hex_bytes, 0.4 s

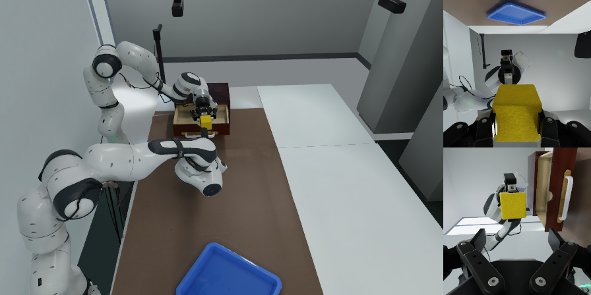R -84 789 1012, -14 5 99, -2 100 -6, 88. L -76 787 1115, 15 11 -98, 99 -2 15, 44. Camera 1111, 0 65 76, 100 0 0

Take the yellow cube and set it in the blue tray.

8018048448398027FB0007E780387B7F07777FAF2F
